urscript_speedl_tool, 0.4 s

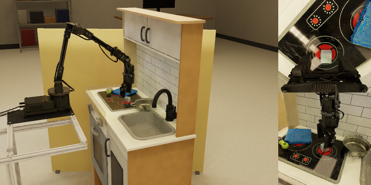R -59 485 1355, -1 100 0, 36 1 93, 55. Camera 538, 0 34 94, 100 -1 0

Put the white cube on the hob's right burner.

speedl(in_tool([-0.001, 0.002, -0.040, 0.00, 0.03, 0.00]), a=5)
rq_move(0)
